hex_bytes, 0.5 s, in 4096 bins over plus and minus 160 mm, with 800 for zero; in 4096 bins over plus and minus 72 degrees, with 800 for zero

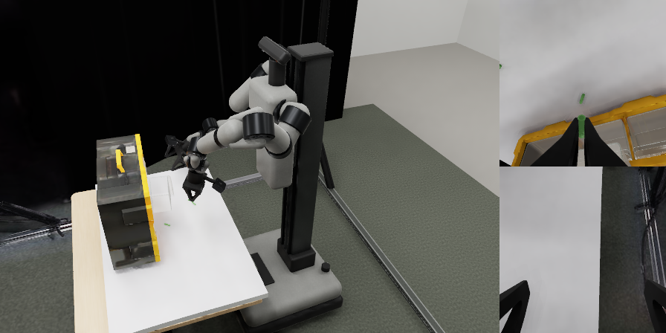R -354 1072 1602, -74 65 -19, -40 -19 89, 89. L -209 986 1237, -20 98 4, -17 1 -99, 4. Base. Camera 1137, 0 56 83, 100 0 0

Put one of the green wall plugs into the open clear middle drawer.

80080080080080080001D5747805267AD81F639FFF800800800
